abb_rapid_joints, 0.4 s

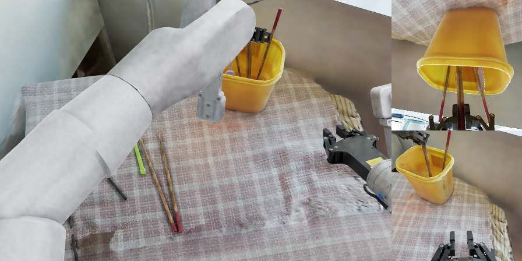R joints -1 66 -26 -129 79 22 -39, 437 -239 159, 81 15 -57, 15 -99 -4, 19. L joints -90 -4 99 -38 59 -42 -18, 644 -117 200, 48 -41 -77, 46 87 -18, 11. Camera 140 52 853, 44 -6 -90, -14 -99 0
T_ROB_R: MoveAbsJ [-1.0,66.1,-25.8,-128.8,78.6,22.0,-39.3], vmax, fine, tool0;
T_ROB_R: g_MoveTo 19.0;
T_ROB_L: MoveAbsJ [-89.6,-4.2,99.0,-38.0,59.3,-41.7,-18.2], vmax, fine, tool0;
T_ROB_L: g_MoveTo 11.0;

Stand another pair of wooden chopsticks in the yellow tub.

T_ROB_R: g_MoveTo 19.8;
T_ROB_L: MoveAbsJ [-89.6,-4.9,99.3,-37.2,59.5,-41.8,-18.3], vmax, fine, tool0;
T_ROB_L: g_MoveTo 0.0;
